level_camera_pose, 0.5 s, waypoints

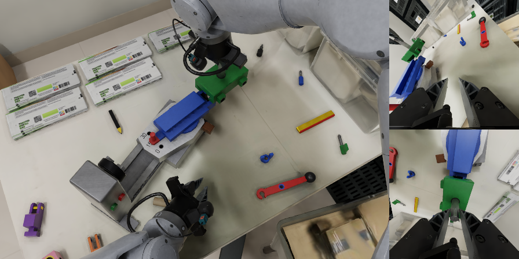R 64 626 494, 18 97 18, -76 2 65, 18. L 14 749 239, 40 54 74, 44 60 -67, 22. Camera 809, 0 89 46, 100 0 0
R516657374518597518424502565018 L504687310540554574544560433022

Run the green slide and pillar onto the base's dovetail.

R513658372518596519424502565000 L504687310540554574544560433023
